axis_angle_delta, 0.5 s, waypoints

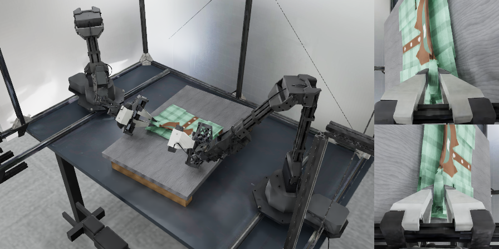R -53 -108 133, 46 73 -50, 64 12 76, 12. L -58 78 129, 57 -65 -50, -63 4 -77, 12. Camera -827 -729 989, 60 50 -62, 64 -77 0

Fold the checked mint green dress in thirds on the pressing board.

right position: 0.1 0.0 -0.1; rotation: 0.29 -0.94 -0.17 0.7; gripper: 0.0
left position: -0.1 0.0 0.2; rotation: -0.94 0.23 0.26 1.0; gripper: 0.0
